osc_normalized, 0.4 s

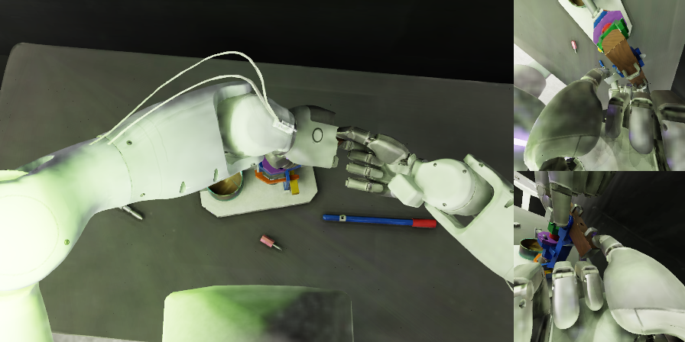R 489 -131 198, 33 92 22, 5 -24 97, 25, tips -50 -74 198, -48 -108 198, -29 -73 101, -9 -77 96, 10 -85 87. L 443 -79 213, 19 1 -98, 19 -98 3, 14, tips -41 85 192, -42 107 192, -23 80 98, -2 81 92, 15 86 84. Camera 175 2 1053, 28 0 -96, 0 -100 0

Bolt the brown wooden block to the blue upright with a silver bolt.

[0.002, -0.002, -0.004, 0.000, 0.000, 0.000, 1.00, 0.000, 0.000, 0.000, 0.000, 0.000, 0.000, 0.000, 0.000, 0.000, 0.000, 0.000, 0.000, 0.000, 0.000, 0.000, 0.024, 0.005, -0.003, 0.000, 0.000, 0.000, 1.00, 0.000, 0.000, 0.000, 0.000, 0.000, 0.000, 0.000, 0.000, 0.000, 0.000, 0.000, 0.000, 0.000, 0.000, 0.000]
